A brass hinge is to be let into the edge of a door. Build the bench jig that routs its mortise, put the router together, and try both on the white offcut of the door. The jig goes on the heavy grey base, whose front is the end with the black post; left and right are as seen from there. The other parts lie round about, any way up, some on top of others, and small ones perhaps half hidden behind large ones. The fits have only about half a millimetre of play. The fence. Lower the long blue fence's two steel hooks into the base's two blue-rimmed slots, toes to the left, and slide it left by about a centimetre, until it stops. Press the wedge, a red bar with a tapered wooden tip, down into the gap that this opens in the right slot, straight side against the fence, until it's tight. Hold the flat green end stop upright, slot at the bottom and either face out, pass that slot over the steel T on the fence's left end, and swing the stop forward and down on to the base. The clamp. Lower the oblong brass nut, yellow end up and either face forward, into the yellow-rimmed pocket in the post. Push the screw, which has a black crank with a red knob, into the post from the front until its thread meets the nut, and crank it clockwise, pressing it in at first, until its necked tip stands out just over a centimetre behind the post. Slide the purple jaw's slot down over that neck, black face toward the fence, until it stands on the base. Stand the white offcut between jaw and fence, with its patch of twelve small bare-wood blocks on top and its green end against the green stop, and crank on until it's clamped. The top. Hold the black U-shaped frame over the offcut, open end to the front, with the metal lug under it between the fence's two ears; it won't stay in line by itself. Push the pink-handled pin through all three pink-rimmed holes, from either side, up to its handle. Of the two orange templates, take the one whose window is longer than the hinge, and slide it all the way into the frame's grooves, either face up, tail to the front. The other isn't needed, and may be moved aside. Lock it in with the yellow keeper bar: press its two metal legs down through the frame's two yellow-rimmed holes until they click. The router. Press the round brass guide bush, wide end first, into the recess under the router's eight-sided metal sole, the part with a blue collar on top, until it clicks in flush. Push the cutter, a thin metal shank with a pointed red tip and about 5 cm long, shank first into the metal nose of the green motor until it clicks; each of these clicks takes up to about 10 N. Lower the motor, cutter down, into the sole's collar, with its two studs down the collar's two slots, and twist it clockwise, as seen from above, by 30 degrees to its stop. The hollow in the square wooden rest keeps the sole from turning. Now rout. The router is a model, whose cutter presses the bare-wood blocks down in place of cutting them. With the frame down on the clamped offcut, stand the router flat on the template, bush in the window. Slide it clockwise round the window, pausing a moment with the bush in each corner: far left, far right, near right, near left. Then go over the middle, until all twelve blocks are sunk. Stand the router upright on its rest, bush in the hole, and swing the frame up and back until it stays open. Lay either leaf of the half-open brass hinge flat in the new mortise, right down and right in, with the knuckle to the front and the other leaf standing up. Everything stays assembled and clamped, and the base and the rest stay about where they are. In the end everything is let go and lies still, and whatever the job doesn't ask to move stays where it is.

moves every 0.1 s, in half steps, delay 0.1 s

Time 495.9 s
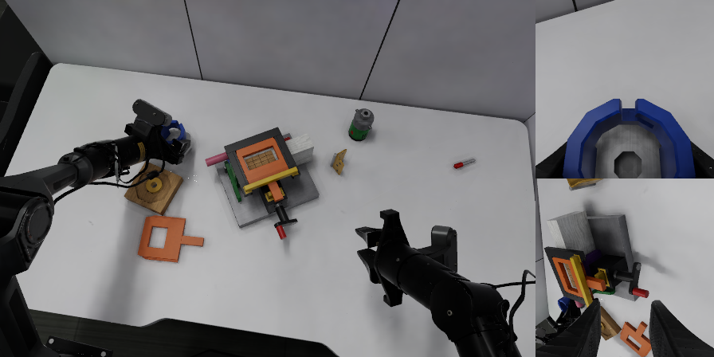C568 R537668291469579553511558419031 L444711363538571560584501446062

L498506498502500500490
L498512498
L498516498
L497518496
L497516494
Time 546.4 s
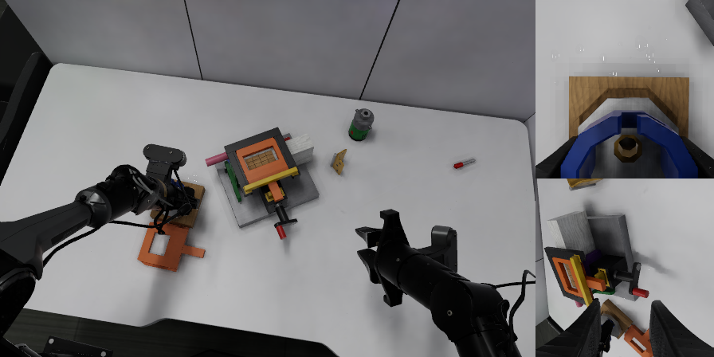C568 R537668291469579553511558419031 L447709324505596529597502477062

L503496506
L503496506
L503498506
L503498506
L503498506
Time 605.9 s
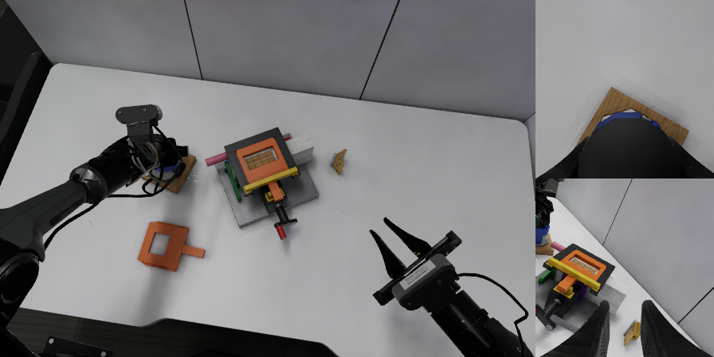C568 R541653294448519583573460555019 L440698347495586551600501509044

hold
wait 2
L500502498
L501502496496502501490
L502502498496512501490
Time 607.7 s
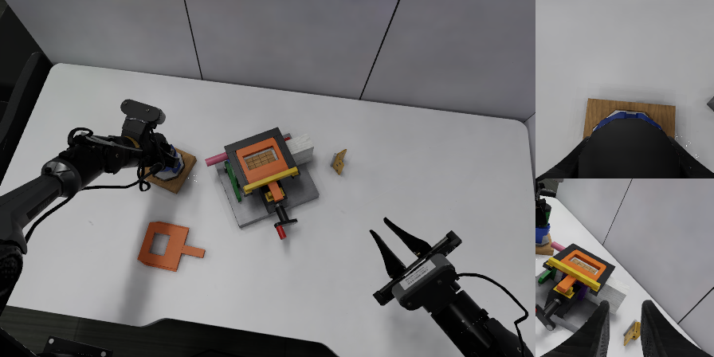C568 R541653294448519583573460555019 L440698348518587547593501463044

L501504494500536500490
L503504493500524500490
L501504494500514500490
L501504496498506502490
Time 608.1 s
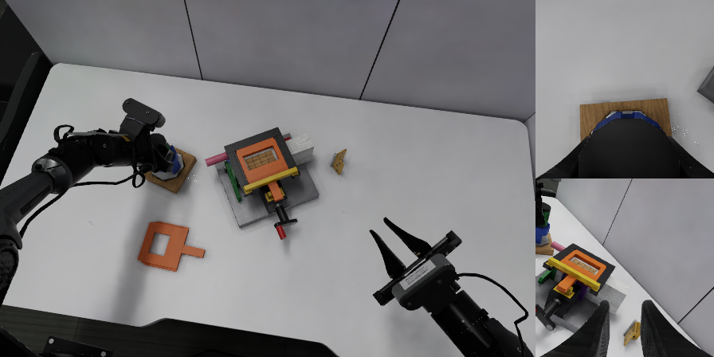C568 R541653294448519583573460555019 L440698347526586544586501449044

L499504496
L499504494
L499504496
L499504496
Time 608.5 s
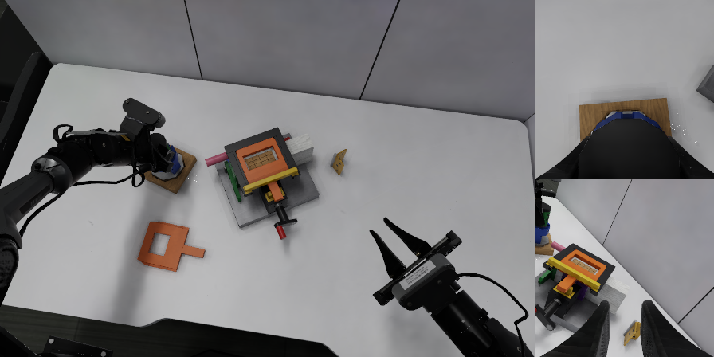C568 R541653294448519583573460555019 L440698347526586543586500448044

L499502496
L499502496
L499502496
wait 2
L500496500502494500490
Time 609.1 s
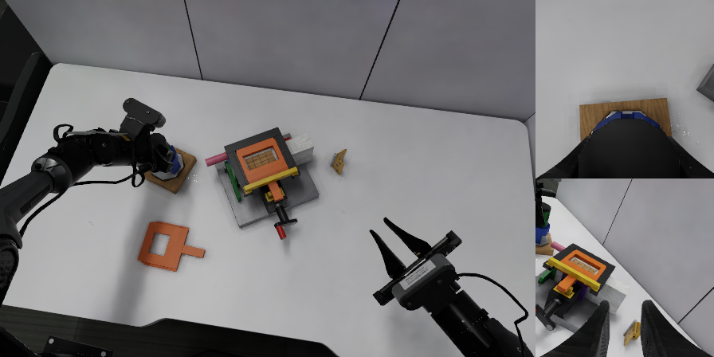C568 R541653294448519583573460555019 L440698347526586543585501448044

L503492504504484497490
L502492502504486497490
L502492502504490497490
L500492500502494498490
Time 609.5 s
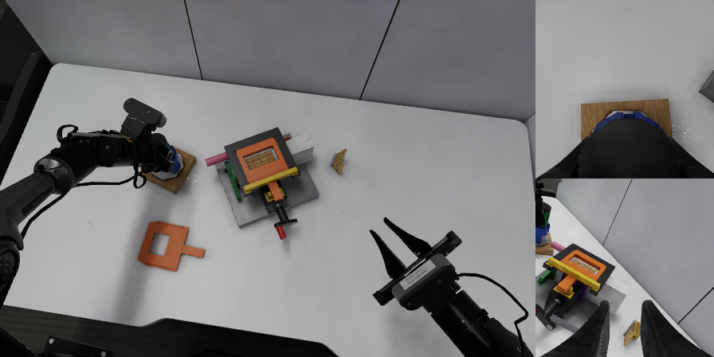C568 R541653294448519583573460555019 L440698347523587544587502450044

L500490500502494498490
L502488500502494498490
L502486502502496498490
L500488502
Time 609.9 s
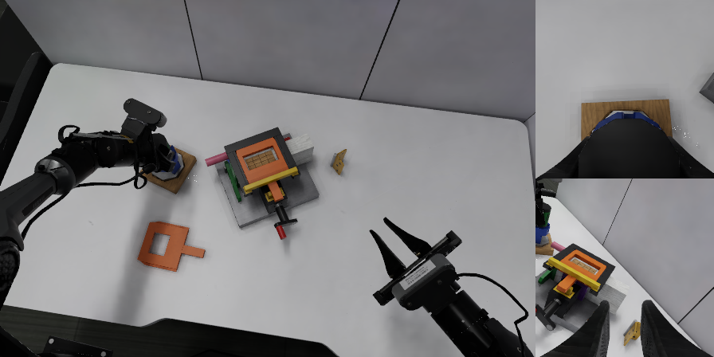C568 R541653294448519583573460555019 L440698347523587544587502451044

L500488502
L502486502
L502488502
L502488502
L500488502
L500490502
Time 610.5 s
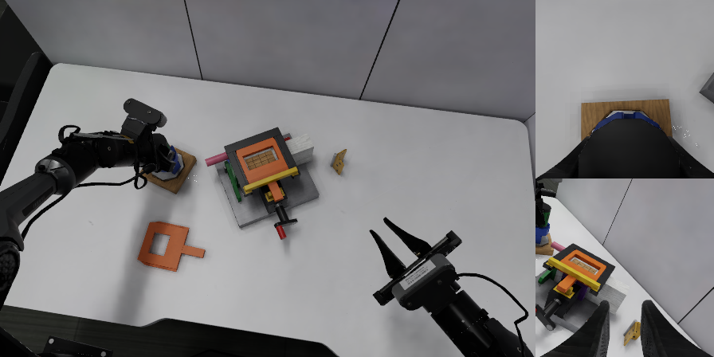C568 R541653294448519583573460555019 L440698347523587544588502452044

L500490502
L501490504
L501492504
L501492506
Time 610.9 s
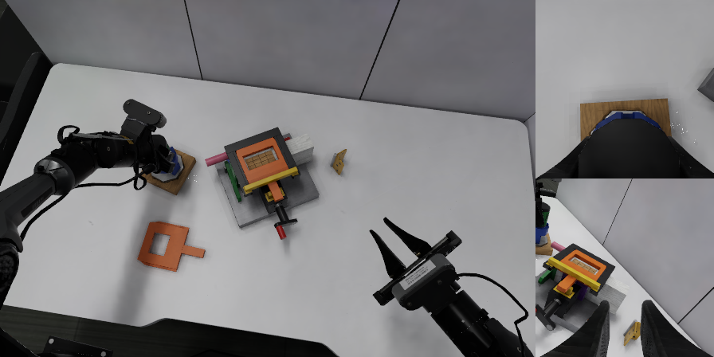C568 R541653294448519583573460555019 L440698347523587544588501452044

L501494506
L501494506
L501494506
L501494506
L501494506
L501496506
L501496504
L501496504
L501496504
L501498504
L501498504
L501498504
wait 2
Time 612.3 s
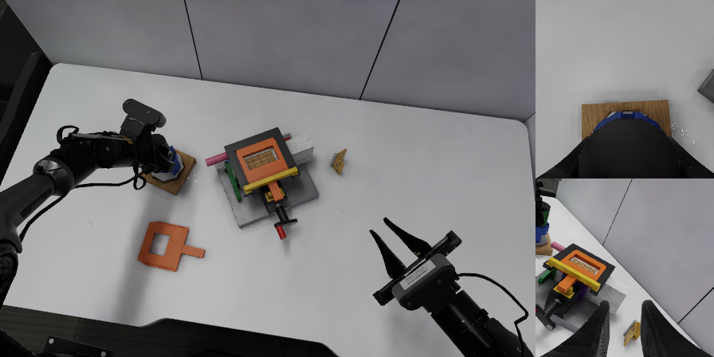C568 R541653294448519583573460555019 L440697347523587544588502452044

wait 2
L500494502502498500490
L501490504
L501488504
L500486502
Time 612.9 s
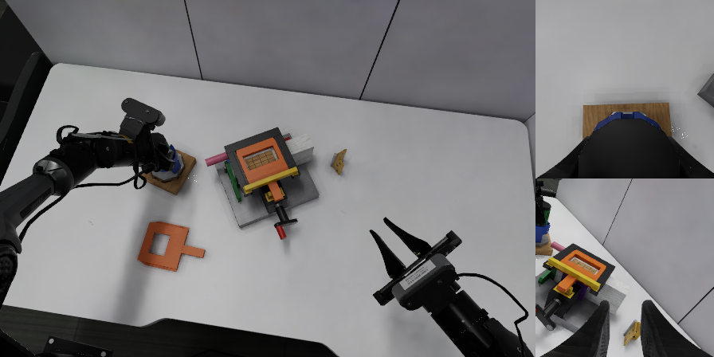C568 R541653294448519583573460555019 L440696347523586545589501454044

L500486500
L499486496
L499484494
L498482490
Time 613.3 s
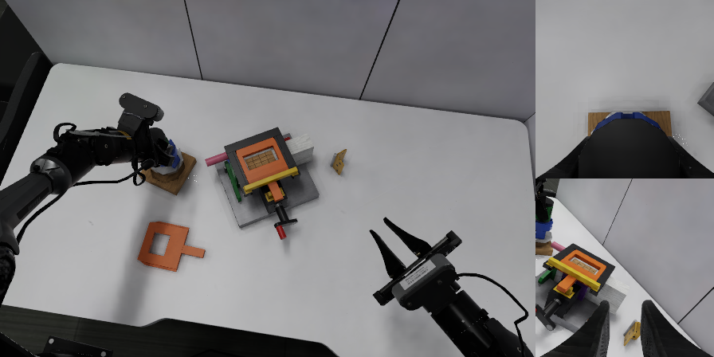C568 R541653294448519583573460555019 L440694349523585547589501454044

L500476490
L498472490
L505466491496506503490
L513464492496510503490
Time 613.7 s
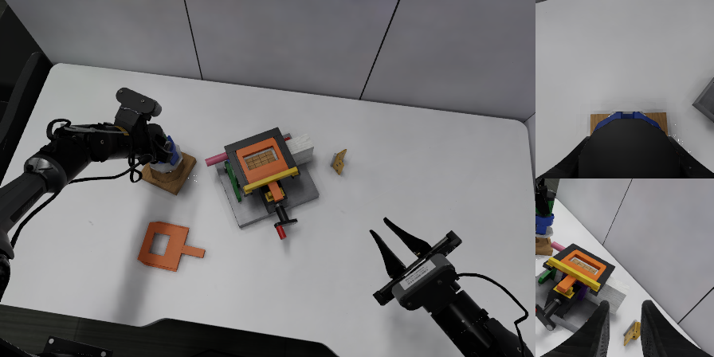C568 R541653294448519583573460555019 L441689349523585547589501454044

L539442489499522508490
L564422485500532514490
L588414483502538514490
L596418482500536514490
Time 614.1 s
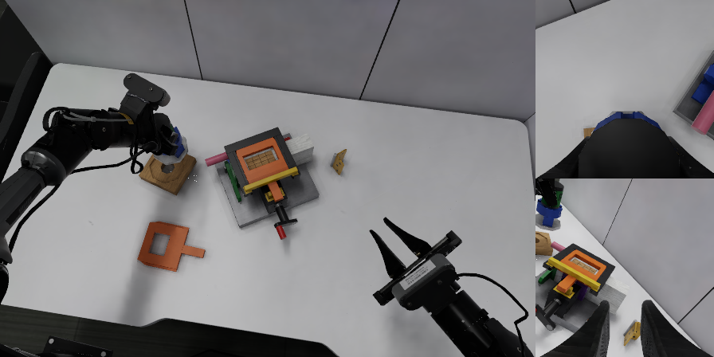C568 R541653294448519583573460555019 L448678349526585546583505445044

L592446482497526509490
L587474485495518505490
L579498489492512503490
L579508487490510504490
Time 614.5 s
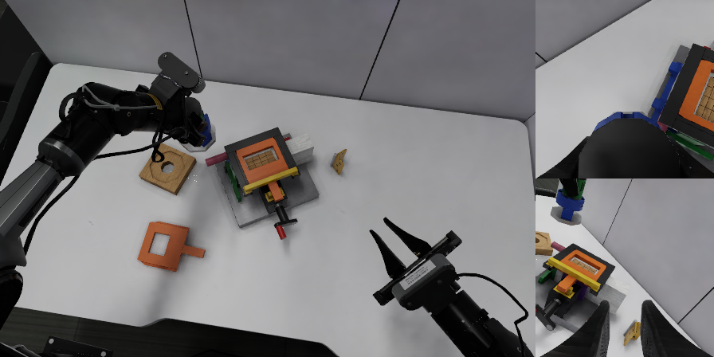C568 R541653294448519583573460555019 L465666348532584545574507434044

L581506484492510503490
L580502482492510501490
L580502478494510501490
L575504477494510501490
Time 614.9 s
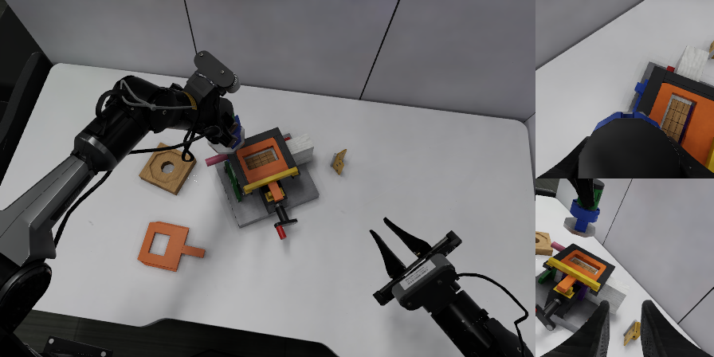C568 R541653294448519583573460555019 L479664347535584541571505430044

L565508477494508503490
L552510481494506503490
L532524483495506505490
L515534483497506505490
